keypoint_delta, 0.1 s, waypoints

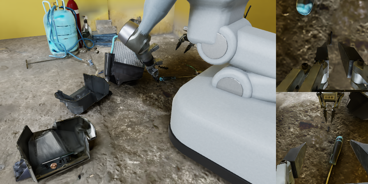R 270 475 1293, -57 68 -45, -62 0 78, 70. L 120 644 1200, 36 91 22, 51 0 -86, 18. Camera 690, 0 52 85, 100 0 0

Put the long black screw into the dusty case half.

R500500500 L507520504503500495498500503
